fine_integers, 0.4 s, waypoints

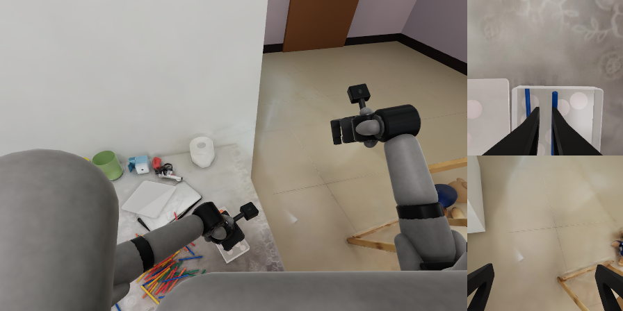R 588 -290 323, 73 -15 -66, 0 -97 23, 89. L 399 48 31, 19 -31 -93, -85 -52 0, 11. Base. Camera 65 61 749, 70 -1 -71, -1 -100 1
58807,-28971,32308,26825,1341,11748,8919,39886,4814,3145,25507,-14251,4827,1122,0,0,0

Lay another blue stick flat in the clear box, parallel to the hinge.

58810,-28988,32297,26817,1338,11758,8919,39082,5579,1691,25641,-14195,4663,1102,0,0,24
